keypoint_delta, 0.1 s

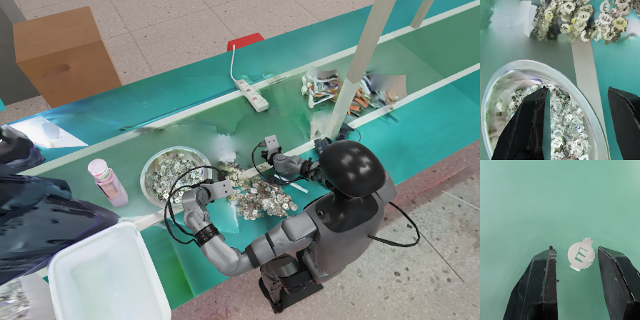R 112 1038 716, -28 61 74, 94 0 35, 25. L -90 872 453, 23 76 61, 26 55 -79, 36. Camera 1050, 0 84 54, 100 0 0

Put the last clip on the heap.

R502505498506504500495504496 L500500500501502497499497504
